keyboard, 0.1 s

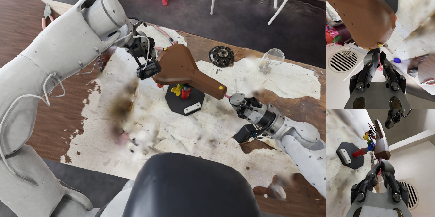R 240 650 257, -82 4 57, 21 -91 36, 3. L -43 599 407, 42 88 19, -86 46 -22, 0. Camera 868, 0 95 32, 100 0 0

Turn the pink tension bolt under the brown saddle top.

R> a1 f2 s1 z14
